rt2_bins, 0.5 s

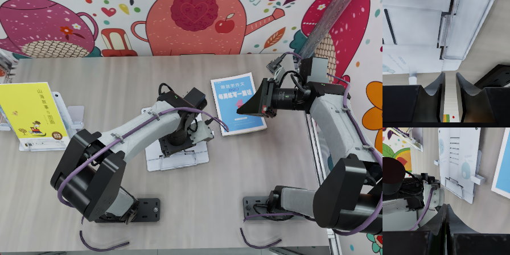R 267 -119 172, 30 83 -47, 11 -52 -85, 0. L 171 108 66, -12 4 -99, -94 -33 10, 15. Camera -23 28 810, 35 0 -94, -2 -100 -1

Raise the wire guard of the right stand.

0 128 128 128 129 126 128 255 127 126 127 128 130 123 208
